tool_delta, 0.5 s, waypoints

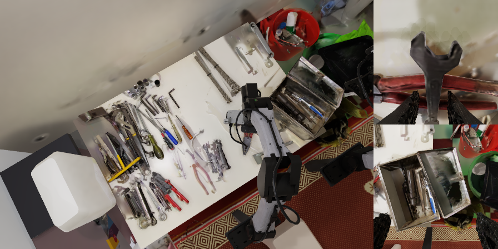R 535 726 289, -24 90 36, 85 1 53, 94. L 263 1011 193, 21 98 -6, 14 3 99, 32. Camera 1032, 0 98 19, 100 0 0

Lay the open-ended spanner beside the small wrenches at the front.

R500500500500500500501 L502501503498501500501
